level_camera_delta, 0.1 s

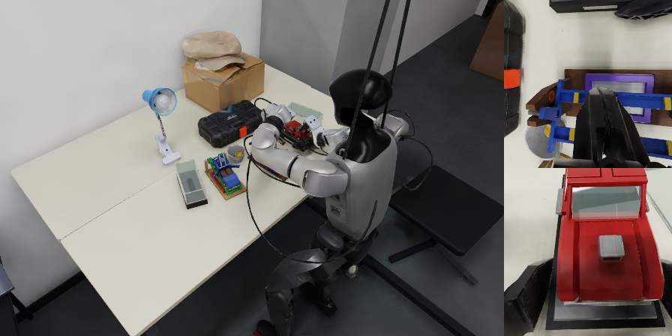R 191 949 1105, -57 57 59, 72 0 69, 82. L 78 865 1015, 12 91 41, 71 21 -67, 0. Camera 961, 0 71 71, 100 0 0

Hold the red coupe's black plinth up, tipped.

R498498501501500500501 L500500500500500500500
